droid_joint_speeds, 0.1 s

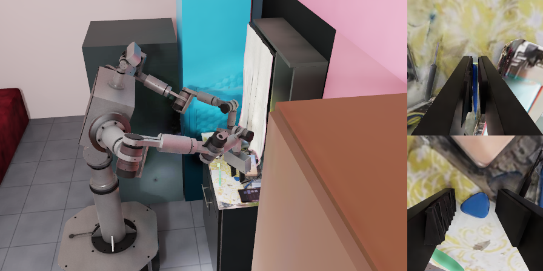R joints 4 81 28 -34 63 74 11, 513 -66 14, 10 8 -99, 57 -82 0, 47. L joints -3 92 -51 -34 -49 91 59, 492 119 17, -10 -11 -99, -96 28 7, 6. Camera 138 -1490 1265, 11 82 -56, 99 -14 0

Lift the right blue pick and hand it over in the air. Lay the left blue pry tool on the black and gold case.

[0.01, 0.01, 0.01, 0.03, 0.00, 0.02, -0.03, 0.37, 0.00, 0.00, 0.00, 0.00, 0.00, 0.00, 0.00, 1.00]
